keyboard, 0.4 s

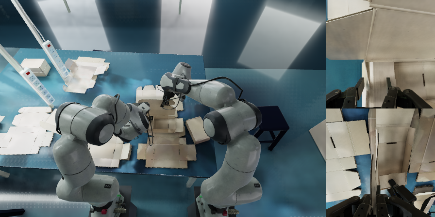R 6 987 701, -36 92 -15, -1 -16 -99, 3. L -102 1100 641, 26 91 33, 97 -25 -6, 46. Camera 1170, 1 83 56, 100 -1 0

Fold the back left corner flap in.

R> f1 x3 L> f6 q1 j7 x4
